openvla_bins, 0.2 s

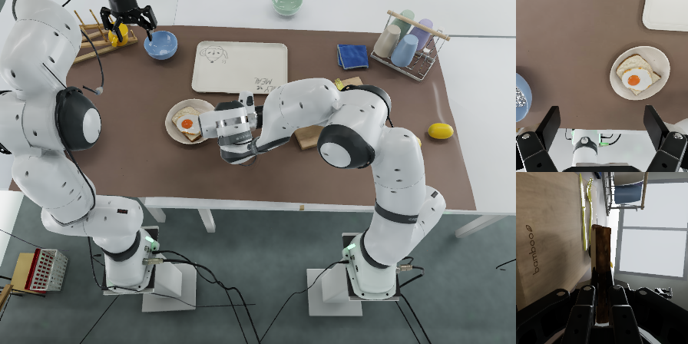R 134 -212 1222, 90 -22 37, 22 -49 -84, 10. L -372 -403 1085, 2 54 84, 100 -3 0, 88. Camera 1125, 1 -43 -90

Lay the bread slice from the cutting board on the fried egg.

128 128 128 128 128 128 27 128 128 128 128 128 128 255
